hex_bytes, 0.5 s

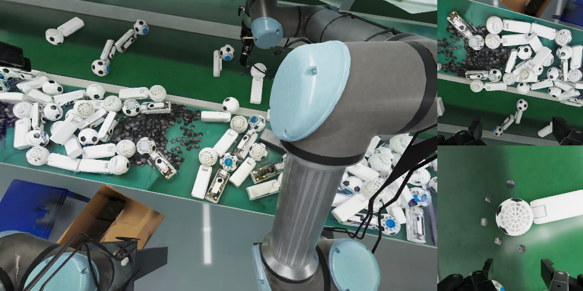R 126 663 655, -1 99 12, -34 11 -93, 63. L -377 326 287, -2 88 48, -100 1 -5, 88. Camera 760, 3 92 39, 100 -3 0

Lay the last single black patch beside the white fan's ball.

8038048047F87F6805001800800800800800800000
